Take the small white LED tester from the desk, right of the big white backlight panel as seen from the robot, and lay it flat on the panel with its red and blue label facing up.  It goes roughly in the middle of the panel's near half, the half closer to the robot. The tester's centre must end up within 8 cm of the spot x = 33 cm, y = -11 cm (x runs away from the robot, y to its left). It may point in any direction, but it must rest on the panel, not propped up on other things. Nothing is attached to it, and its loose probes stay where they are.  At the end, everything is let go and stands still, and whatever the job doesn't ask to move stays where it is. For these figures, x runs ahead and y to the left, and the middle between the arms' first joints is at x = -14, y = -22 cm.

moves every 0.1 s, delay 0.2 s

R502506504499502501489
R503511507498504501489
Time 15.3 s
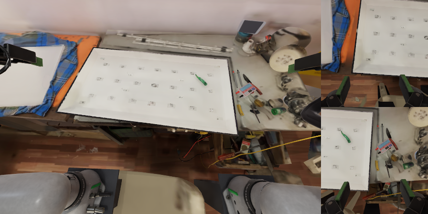C565 R602580318502588547600497500091e585534168 L398576321499587549600502500091e415535171

R508527518496509503490
R513541528495514504500
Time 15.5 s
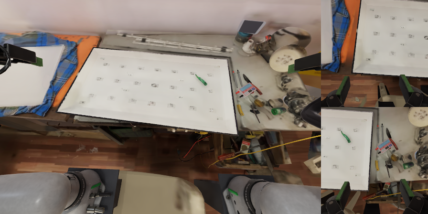C565 R602580318502588547600498499080e585534169 L398576321499587549600502500091e415535171

R519559540492520505500
R523572548490523506500
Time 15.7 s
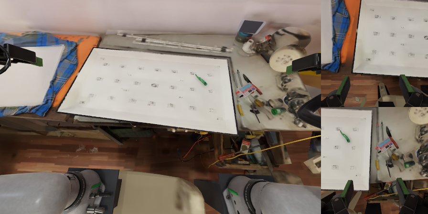C565 R603584321503589545600500495080e585530173 L398576321499587549600502500091e415535171

R526579553487527507500
R526582556486529508500
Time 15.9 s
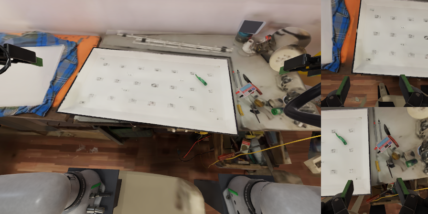C565 R605593326505591542599502484080e585523182 L398576321499587549600502500091e415535171

R526580559485531509500
R525578563485532509500
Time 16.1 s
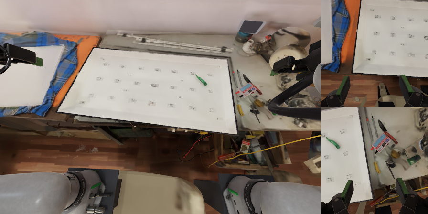C565 R609606332507594535596504471080e584515197 L398576321499587549600502500091e415535171

R524578563485532510500
R522578562486532510500
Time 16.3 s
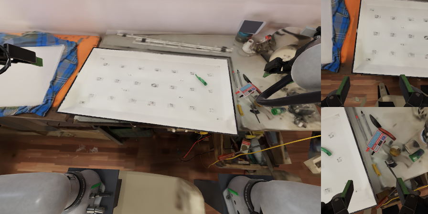C565 R612618338508596526590504456080e585509215 L398576321499587549600502500091e415535171

R520575556487531509500
R517571550489529509500
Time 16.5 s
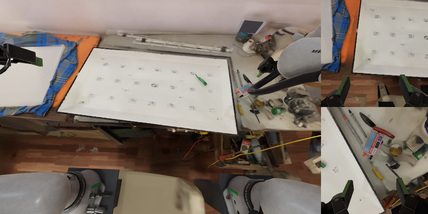C565 R615629345508598517581504442080e588508234 L398576321499587549600502500091e415535171

R513563540491526507500
R509555531492523507500
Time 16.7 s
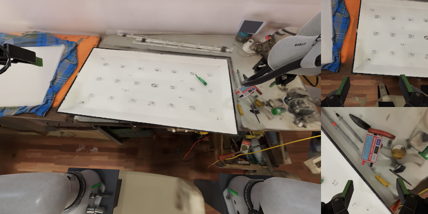C565 R618641352506599509572502430080e592511250 L398576321499587549600502500091e415535171

R505544521494518506500
R503534514495513505500
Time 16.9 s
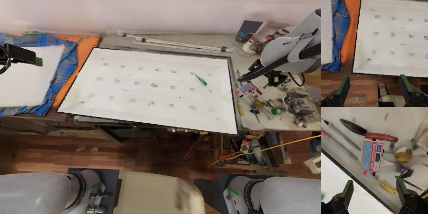C565 R620651356504600504563501422080e595515262 L398576321499587549600502500091e415535171

R502522509497509503500
R501513506499506502500
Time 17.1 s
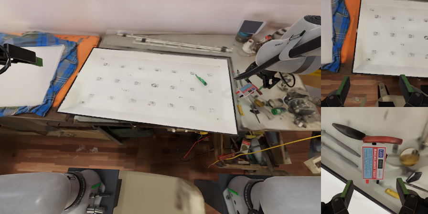C565 R620658358502600501558500418080e597518268 L398576321499587549600502500091e415535171

R500505505500504501500
R500500504501503501500
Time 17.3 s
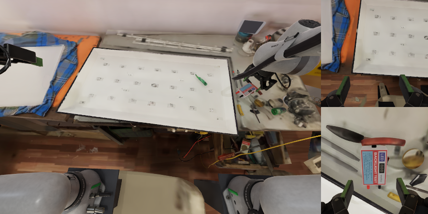C565 R620661359501600499556499417080e598520271 L398576321499587549600502500091e415535171

R501498505501503501500
R501497505501503501500
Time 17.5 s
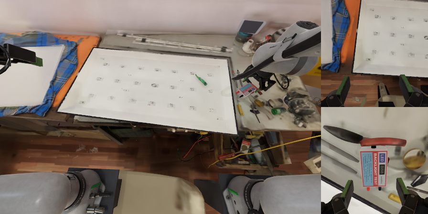C565 R620661358501600499556499417080e598521272 L398576321499587549600502500091e415535171

R501497505501503501500
R500498504
R500498504
R500498504
R500498504
R500498504
R500498504
R501498503
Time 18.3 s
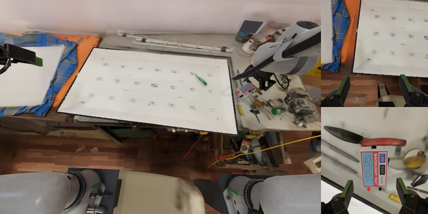C565 R620661359501600499555499416080e598521272 L398576321499587549600502500091e415535171

R501499502
hold
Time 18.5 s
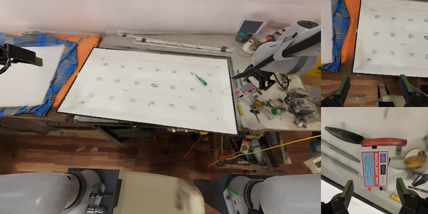C565 R620661359500600500554500416080e598521272 L398576321499587549600502500091e415535171

hold
hold
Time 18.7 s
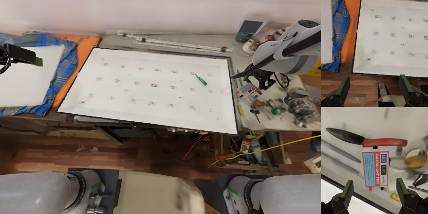C565 R620661360500600500553500415080e598521272 L398576321499587549600502500091e415535171

R501503499
R500506499
R500508499
R500510499
R500511500
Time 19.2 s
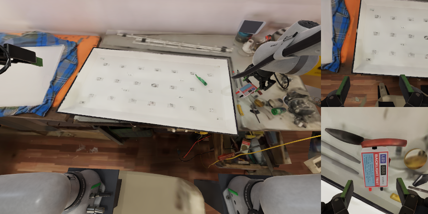C565 R620662359500600499553499415080e598521272 L398576321499587549600502500091e415535171

R501511500
R501512500
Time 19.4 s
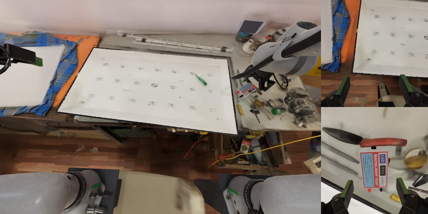C565 R620663359500600499553499415080e599521273 L398576321499587549600502500091e415535171

R501509500
R500508500
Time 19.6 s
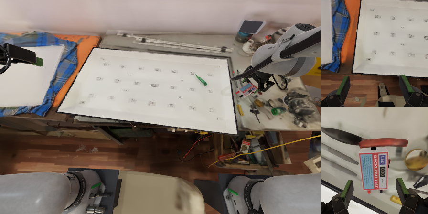C565 R620665359500600499553499415080e599522274 L398576321499587549600502500091e415535171

R500508501
R500509501
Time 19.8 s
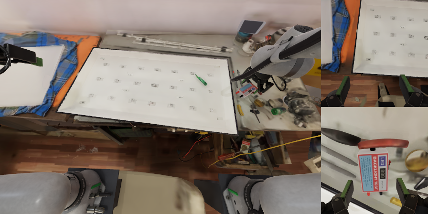C565 R620666359500600499553499415080e599523275 L398576321499587549600502500091e415535171

R500510501
R500511501
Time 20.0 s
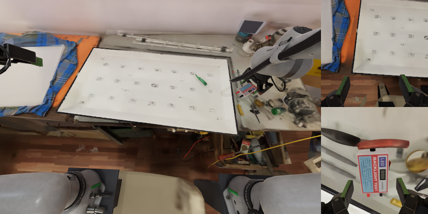C565 R620667359500600499553499415080e599523275 L398576321499587549600502500091e415535171

R500510501
R500510501
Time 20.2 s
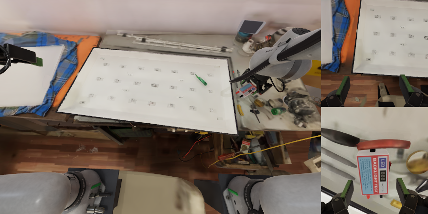C565 R620668358500600499553499415080e599524276 L398576321499587549600502500091e415535171

R500510502
R500510502
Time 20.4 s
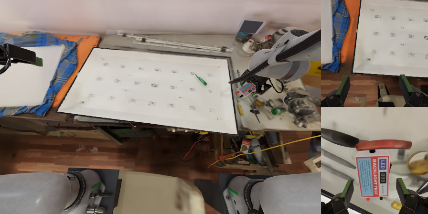C565 R620670358500600499553499415080e600524277 L398576321499587549600502500091e415535171

R500511502
R500510502
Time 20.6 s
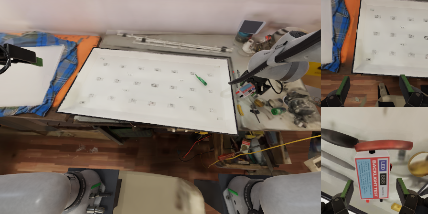C565 R620671358500600499553499415080e600525278 L398576321499587549600502500091e415535171

R500509502
R500509502
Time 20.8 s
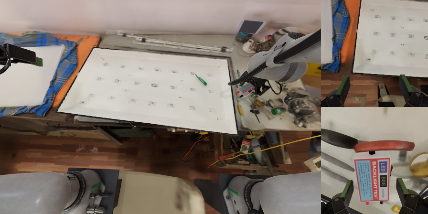C565 R620672358500600499553499415080e600525278 L398576321499587549600502500091e415535171

R500506502501499500460
R500504502501499500460
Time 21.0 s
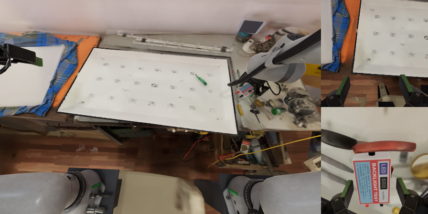C565 R620674358500600499553499415080e600526279 L398576321499587549600502500091e415535171

R500502503501499500460
R500501502501499500460
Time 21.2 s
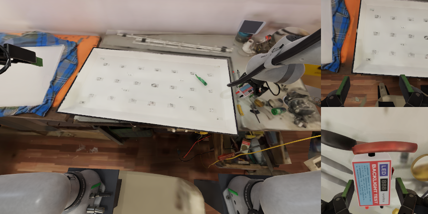C565 R620674358500600499553499415059e600526280 L398576321499587549600502500091e415535171

R500498501501499500460
R500498501501499500460
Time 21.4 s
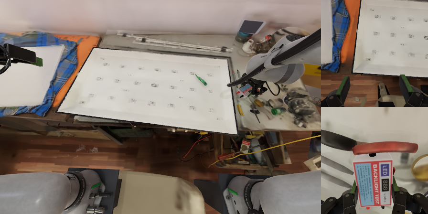C565 R620674358500600499553499415057e600527280 L398576321499587549600502500091e415535171

R500498501501499500460
R500498501
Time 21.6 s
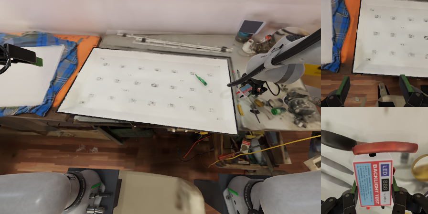C565 R620674358500600499553499415057e600527280 L398576321499587549600502500091e415535171

R500498501
R500498501
R500498501
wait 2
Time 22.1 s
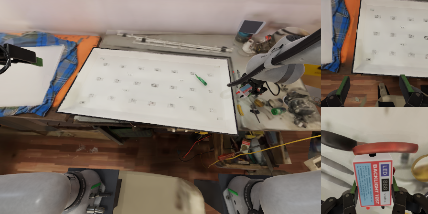C565 R620674359500600499553499415057e600527280 L398576321499587549600502500091e415535171

hold
hold
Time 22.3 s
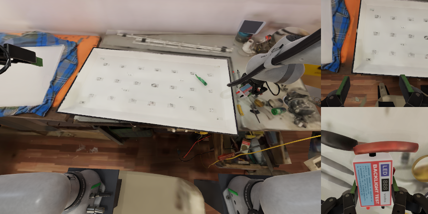C565 R620674359500600499553500415057e600527280 L398576321499587549600502500091e415535171

hold
hold
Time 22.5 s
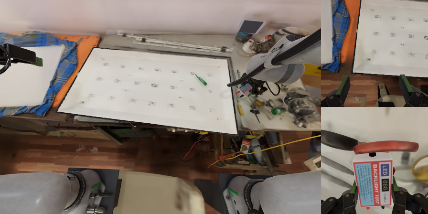C565 R621674359500600500553500415057e600527280 L398576321499587549600502500091e415535171

R499499499
R499499499
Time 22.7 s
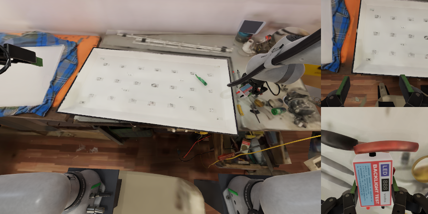C565 R621674359500600500553500415057e600527280 L398576321499587549600502500091e415535171

R498499499
R498499499
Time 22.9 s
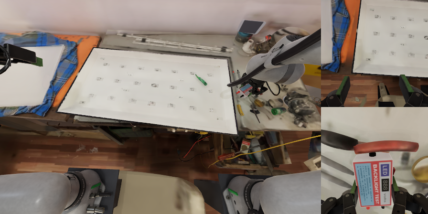C565 R620674359500600500554500416057e600526279 L398576321499587549600502500091e415535171

R499499499
R499499499
R499499499
R499499499
R499499499
R499499499
R499499499
R499499499
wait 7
R499500498
R499493498
R498487498
R494467497
R490451494
R474438492
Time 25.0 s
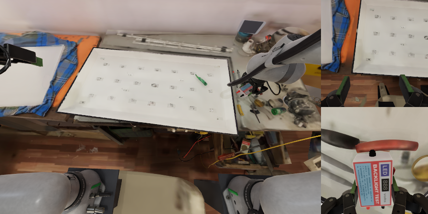C565 R620672359500600501554501416057e600525277 L398576321499587549600502500091e415535171

R460431490
R437442489
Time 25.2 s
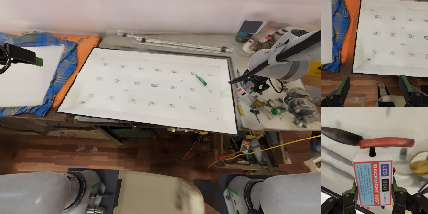C565 R619664359499600500554501416057e598521273 L398576321499587549600502500091e415535171

R420455489
R409474490
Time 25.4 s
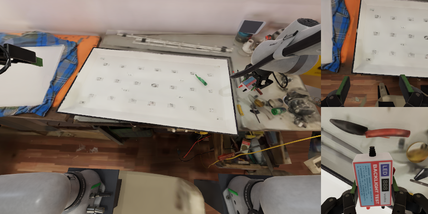C565 R612653358499600501555501416057e595517266 L398576321499587549600502500091e415535171

R406489491498502500490
R408497493497502500490
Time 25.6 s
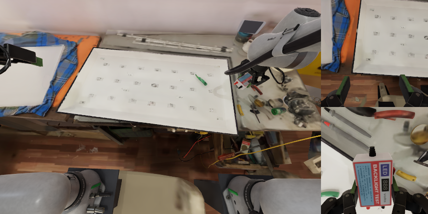C565 R598648357499600501555501417057e591514261 L398576321499587549600502500091e415535171

R410501496497502500490
R411501498497502501490
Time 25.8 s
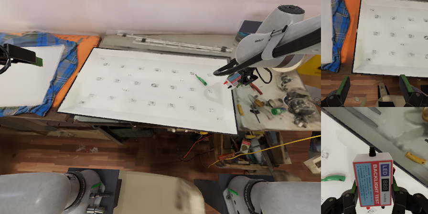C565 R583647355499600500555501417057e588513259 L398576321499587549600502500091e415535171

R410501500498502501490
R409501502497503501490
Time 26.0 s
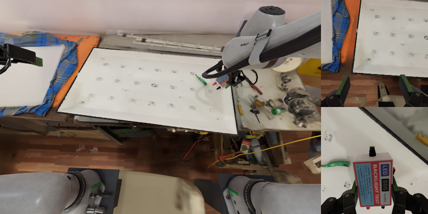C565 R570647353498600499556501417057e585513258 L398576321499587549600502500091e415535171

R407501505497503501490
R405503508497503501490
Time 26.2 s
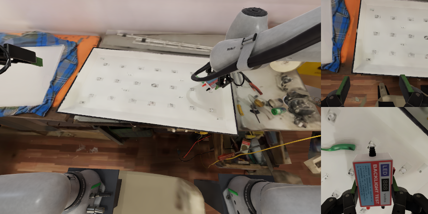C565 R556646351497600499556501417057e582513258 L398576321499587549600502500091e415535171

R404505510497503501490
R404508511496503501490
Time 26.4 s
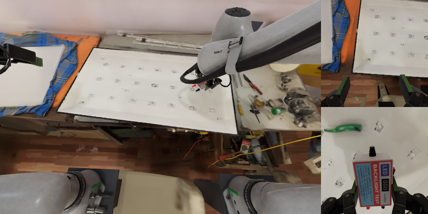C565 R543645350497600499556501417057e579514259 L398576321499587549600502500091e415535171

R404509512496502501490
R404510513496502500490
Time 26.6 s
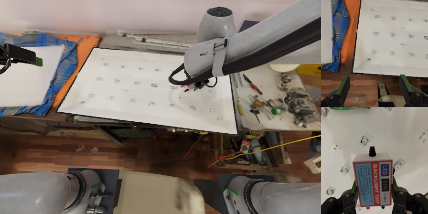C565 R529645349495600498555501417057e576515261 L398576321499587549600502500091e415535171

R404511513497502500490
R405515514497502499490
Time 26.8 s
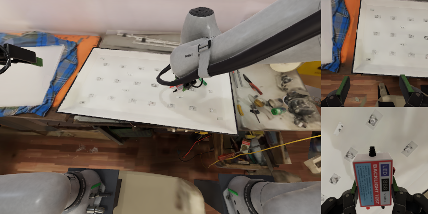C565 R515644348493600497555501417057e573517264 L398576321499587549600502500091e415535171

R407519514498502498490
R416528515499502497490
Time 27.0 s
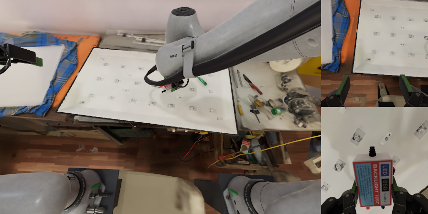C565 R500644347492600495555501417057e568520268 L398576321499587549600502500091e415535171

R424536515499502496490
R443546516500502496490
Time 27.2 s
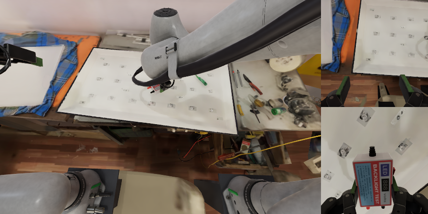C565 R487646346491599495555501417057e563524272 L398576321499587549600502500091e415535171

R459553517500502496490
R478553518501502496490
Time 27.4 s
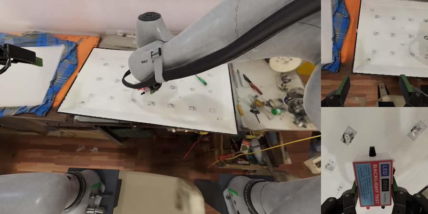C565 R477649346491599494556500417057e558529276 L398576321499587549600502500091e415535171

R490550519502503496490
R495540519503503496490
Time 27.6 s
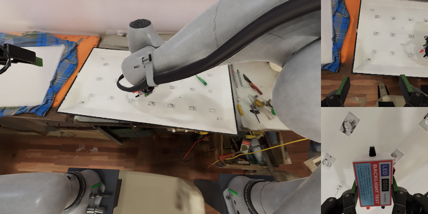C565 R472656345491599492556498417057e555534279 L398576321499587549600502500091e415535171

R497530517503502496490
R497521515503502496490
